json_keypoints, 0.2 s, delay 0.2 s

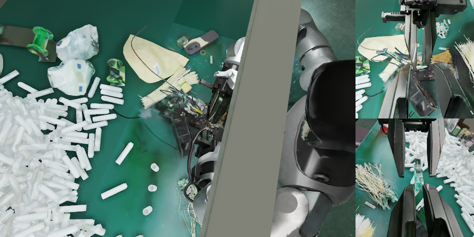R 207 15 260, 5 97 -25, 94 3 33, 7. L 198 36 274, 19 -85 -48, -94 -2 -33, 24. Camera 224 182 705, 12 -30 -95, -93 -37 0
{"right": {"points": [200.9, -101.2, 290.0, 194.3, 14.4, 255.6, 220.0, 15.3, 264.6]}, "left": {"points": [174.8, 138.3, 331.7, 177.0, 35.3, 266.4, 218.6, 36.4, 281.0]}}

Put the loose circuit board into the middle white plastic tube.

{"right": {"points": [200.4, -101.2, 289.9, 196.4, 14.4, 256.5, 215.2, 15.3, 263.2]}, "left": {"points": [174.7, 137.9, 332.2, 190.2, 35.3, 271.1, 209.0, 36.0, 277.9]}}
